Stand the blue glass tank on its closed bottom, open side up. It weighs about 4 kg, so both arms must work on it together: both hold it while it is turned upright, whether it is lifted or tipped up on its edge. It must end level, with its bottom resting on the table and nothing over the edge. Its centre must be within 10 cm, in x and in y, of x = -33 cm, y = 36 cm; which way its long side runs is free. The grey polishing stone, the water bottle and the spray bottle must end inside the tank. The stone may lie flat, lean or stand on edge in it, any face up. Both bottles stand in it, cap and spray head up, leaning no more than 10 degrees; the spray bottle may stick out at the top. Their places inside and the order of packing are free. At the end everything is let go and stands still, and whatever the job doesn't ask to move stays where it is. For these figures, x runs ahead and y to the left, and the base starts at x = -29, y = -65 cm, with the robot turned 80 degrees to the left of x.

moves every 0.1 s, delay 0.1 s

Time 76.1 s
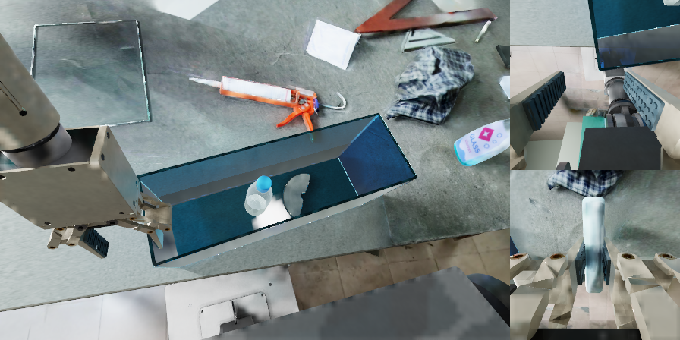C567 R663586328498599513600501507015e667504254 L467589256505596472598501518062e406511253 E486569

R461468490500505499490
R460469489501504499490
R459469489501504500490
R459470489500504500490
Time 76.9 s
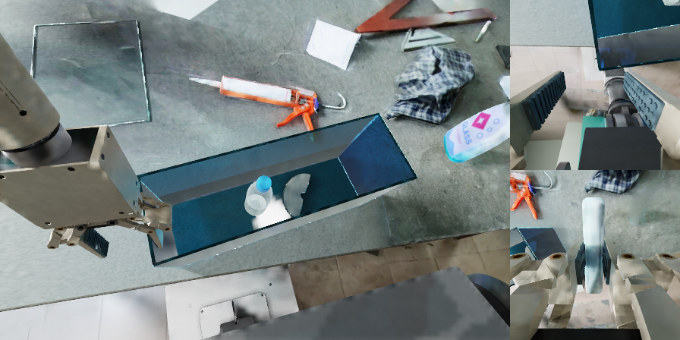C567 R626559317500599513600500493015e651487248 L467589256505596472598501518062e406511253 E486569

R459471488500503500490
R459471488500503500490
R459471488500503500490
R459472488501503499490
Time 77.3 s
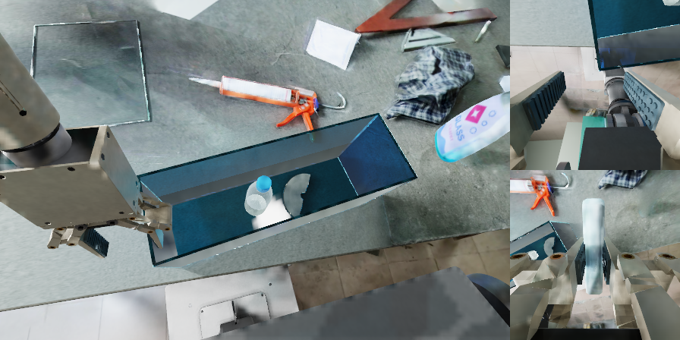C567 R608546311501599512599501488015e638480247 L467589256505596472598501518062e406511253 E486569

R458472489501502499490
R458471489500502500490
R459472488500503500490
R458473488
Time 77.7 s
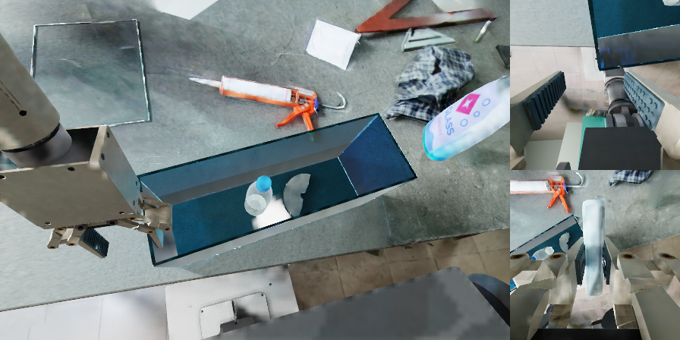C567 R589534306502599512599500484015e624475247 L467589256505596472598501518062e406511253 E486569

R458472488500502499490
R477485494
R495498500
hold
